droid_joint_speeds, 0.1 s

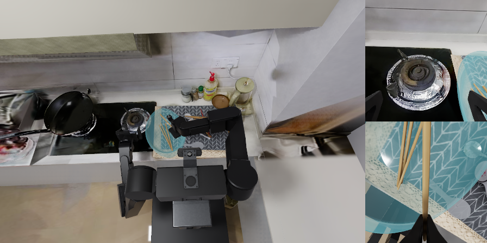R joints -73 7 97 -104 -80 -63 76, 364 54 168, 7 4 -100, 58 -81 0, 4. L joints -7 -18 18 118 26 -5 -46, 401 347 199, 93 1 -37, 2 -100 3, 99. Camera -171 23 1298, 48 0 -88, -3 -100 -2

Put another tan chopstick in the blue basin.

[0.03, -0.36, 0.15, 0.06, -0.72, -0.56, -0.63, 1.00, 0.00, 0.00, 0.00, 0.00, 0.00, 0.00, 0.00, 0.01]
